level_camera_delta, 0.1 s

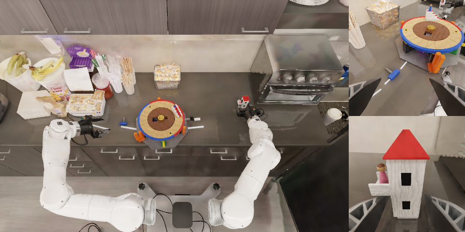R 459 1198 806, -10 33 94, 99 0 11, 51. L -393 1061 582, 62 61 49, 61 1 -79, 77. Camera 1234, 0 86 51, 100 1 0

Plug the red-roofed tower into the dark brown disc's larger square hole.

R500501499500500499501 L500500500500500500501
